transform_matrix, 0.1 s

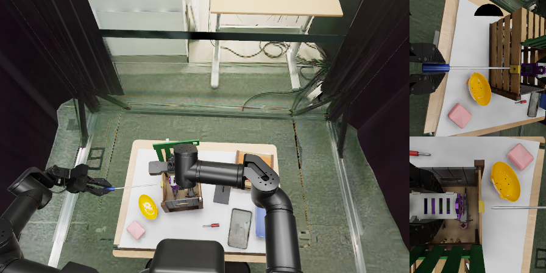R 432 80 165, -2 9 -100, 99 14 -1, 45. L 390 410 143, 8 -57 -82, -99 -14 0, 17. Camera 65 -44 1292, 47 2 -88, 4 -100 0
right matrix: -0.135 0.991 -0.019 0.432 0.987 0.136 0.085 0.080 0.087 -0.007 -0.996 0.165; gripper: 0.045
left matrix: 0.114 -0.990 0.079 0.390 -0.809 -0.139 -0.571 0.410 0.576 0.001 -0.817 0.143; gripper: 0.017

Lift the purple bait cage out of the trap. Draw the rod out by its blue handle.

right matrix: -0.138 0.990 -0.012 0.434 0.986 0.138 0.090 0.081 0.091 0.000 -0.996 0.187; gripper: 0.000
left matrix: 0.113 -0.990 0.080 0.392 -0.809 -0.138 -0.572 0.410 0.577 0.000 -0.817 0.144; gripper: 0.000
